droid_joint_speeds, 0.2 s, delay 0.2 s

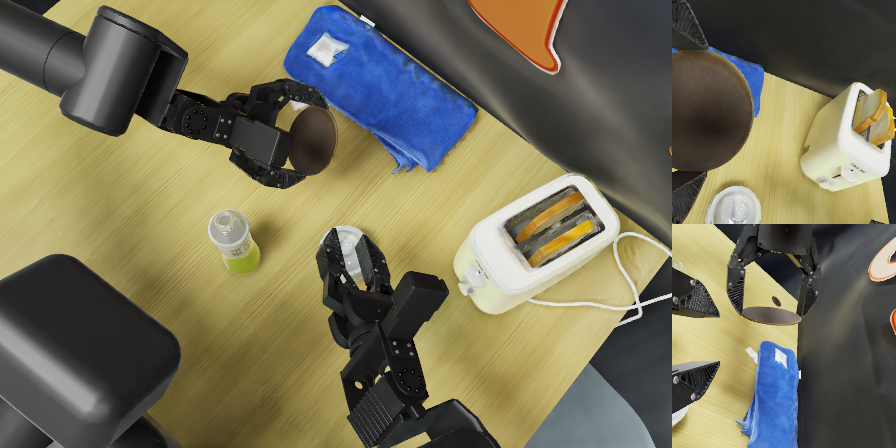R joints -5 -74 15 -147 -106 23 -23, 373 -58 306, 54 71 -46, 54 -70 -46, 41. L joints -89 58 -85 -136 66 61 8, 465 84 271, 56 -40 -72, -83 -29 -48, 99. Camera 161 -218 1197, 23 21 -95, 66 -75 0

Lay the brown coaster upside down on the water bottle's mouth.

[0.00, 0.00, 0.00, 0.00, 0.00, 0.00, 0.00, 0.63, 0.11, 0.06, -0.40, -0.16, -0.99, -0.53, -0.09, 0.18]
